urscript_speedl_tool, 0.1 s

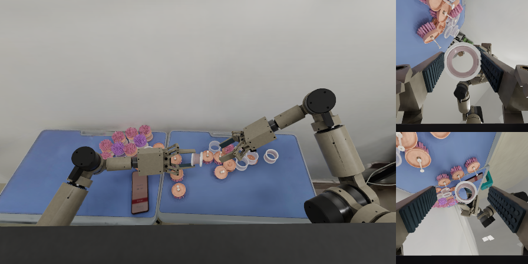R 81 561 332, -78 60 -15, -10 -36 -93, 68. L -21 589 325, 97 16 17, 4 -83 56, 48. Base. Head 0 53. Camera 721, 0 80 60, 100 0 0

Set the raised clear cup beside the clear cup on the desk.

speedl(in_tool([0.007, 0.004, 0.002, 0.02, -0.03, 0.01]), a=5) # right
rq_move(22) # right
speedl(in_tool([-0.008, -0.003, 0.010, -0.07, -0.02, -0.05]), a=5) # left
rq_move(144) # left
set_base([0.000, 0.000, 0.00])
set_head([0.00, 0.00])
